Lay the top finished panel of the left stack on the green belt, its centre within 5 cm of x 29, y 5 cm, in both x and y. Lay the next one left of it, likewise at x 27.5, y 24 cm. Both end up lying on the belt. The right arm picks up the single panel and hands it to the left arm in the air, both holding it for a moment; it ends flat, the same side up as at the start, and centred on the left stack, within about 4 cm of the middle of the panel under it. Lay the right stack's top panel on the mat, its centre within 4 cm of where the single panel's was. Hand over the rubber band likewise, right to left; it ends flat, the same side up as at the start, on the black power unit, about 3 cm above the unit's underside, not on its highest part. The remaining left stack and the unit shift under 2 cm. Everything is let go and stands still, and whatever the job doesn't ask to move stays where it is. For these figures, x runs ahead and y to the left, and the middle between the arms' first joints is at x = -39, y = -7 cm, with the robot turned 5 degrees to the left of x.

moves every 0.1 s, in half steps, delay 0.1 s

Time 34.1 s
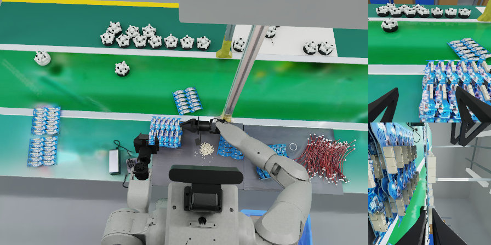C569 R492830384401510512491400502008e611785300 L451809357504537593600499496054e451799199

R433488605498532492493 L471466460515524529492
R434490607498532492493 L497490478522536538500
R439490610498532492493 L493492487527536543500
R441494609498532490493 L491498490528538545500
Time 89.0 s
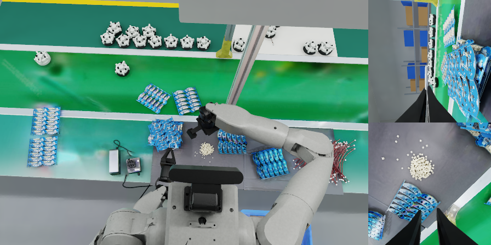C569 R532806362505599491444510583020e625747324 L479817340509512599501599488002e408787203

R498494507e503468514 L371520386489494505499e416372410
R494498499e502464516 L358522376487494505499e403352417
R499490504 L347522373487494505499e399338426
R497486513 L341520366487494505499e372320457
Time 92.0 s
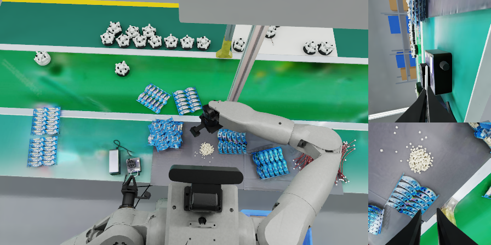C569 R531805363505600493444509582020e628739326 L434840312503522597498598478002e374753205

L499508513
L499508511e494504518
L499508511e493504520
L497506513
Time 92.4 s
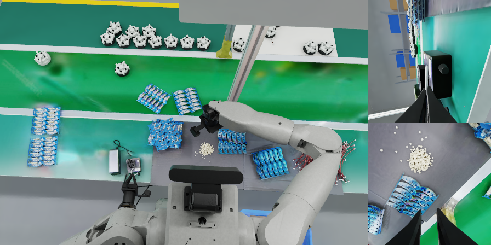C569 R531805363505600493444509582020e628739326 L435841313503523597500597477002e374755206

L493504514
L497506511
L497508505
L495506505
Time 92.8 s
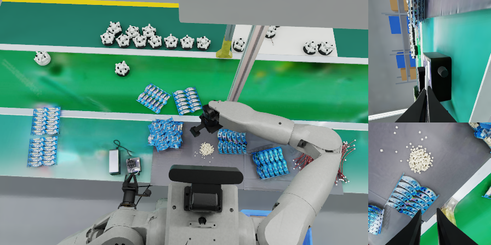C569 R531805363505600493444509582020e628739326 L434841315504522598499598478002e374755208

L495504503
L495504503
L495504503
L497504503
L497504503
L497504503
L497504503
L497504503
L496504501
L496504501
L498504500
L498504500498498500533
L498506500498500500533
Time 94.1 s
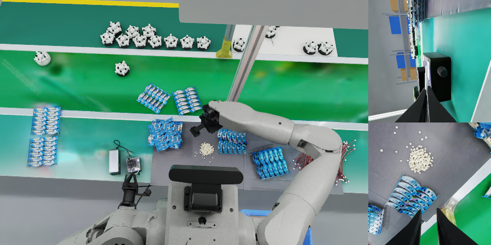C569 R531805363505600493444509582020e628739326 L434842315503523597499597477010e374756208

L500500500502500500524
L506498499502500500505
L504498499
L506500499
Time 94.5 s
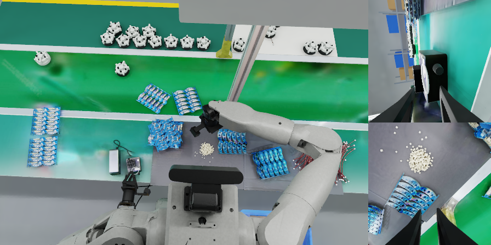C569 R531805363505600493444509582020e628739326 L433843316503523597499597477033e374756208

L504500484
L504498474e495488497
L503496464e493482496
L504496458
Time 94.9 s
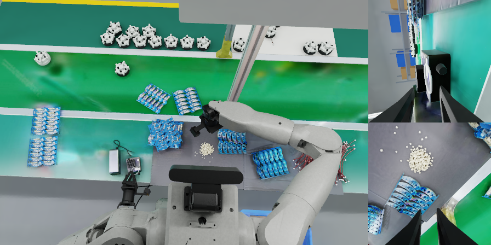C569 R531805363505600493444509582020e628739326 L433843314503522598499598478033e373755208

L503468460
L505442464
L504422468
L504426466
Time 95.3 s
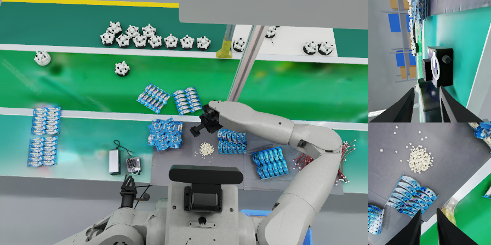C569 R531805363505600493444509582020e628739326 L433834309502522598500598478033e370747208

L505456472
L507488480
L502502491
L501498496
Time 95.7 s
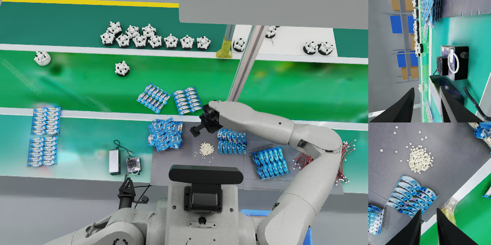C569 R531805363505600493444509582020e628739326 L433828305503523597499597477033e366740210

L503498495
L503498495
hold
hold
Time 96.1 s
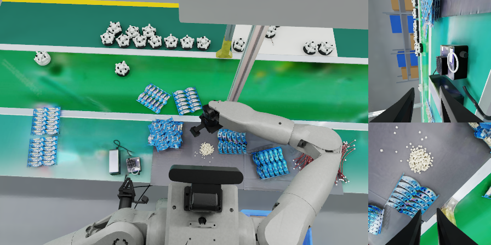C569 R531805363505600493444509582020e628739326 L433828305503523597499597477033e366740210

hold
hold
hold
hold
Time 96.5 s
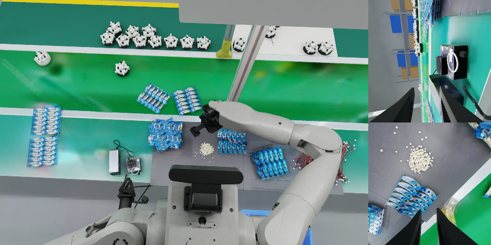C569 R531805363505600493444509582020e628739326 L433828305503523597499597477033e366740210

hold
hold
hold
hold
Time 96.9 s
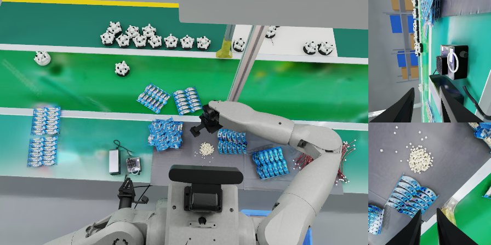C569 R531805363505600493444509582020e628739326 L433828305503523597499597477033e366740210

done
